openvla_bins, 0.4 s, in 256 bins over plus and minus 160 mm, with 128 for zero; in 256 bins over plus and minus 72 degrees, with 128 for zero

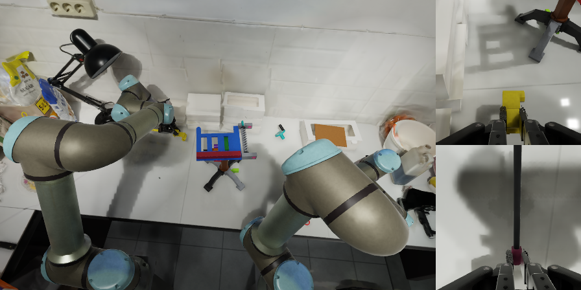R 531 144 1096, 0 31 95, -100 -8 3, 12. L -197 -63 1201, 52 59 62, -17 79 -59, 17. Camera 1053, 2 -56 -83

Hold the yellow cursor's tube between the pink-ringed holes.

128 128 128 128 128 128 1 144 134 96 131 123 124 0
